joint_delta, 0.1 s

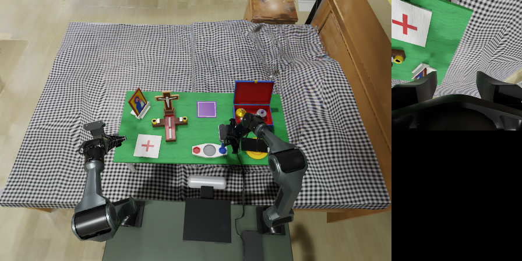R joints 17 110 -70 26 51 -91, 339 -113 359, 4 34 -94, -100 -4 -5, 16. L joints 20 68 -42 2 39 -1, 264 397 459, 49 18 -85, -34 94 0, 61. Camera -138 21 1347, 47 1 -88, 5 -100 2

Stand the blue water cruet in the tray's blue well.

R501514509517510494493 L500500500500500500501
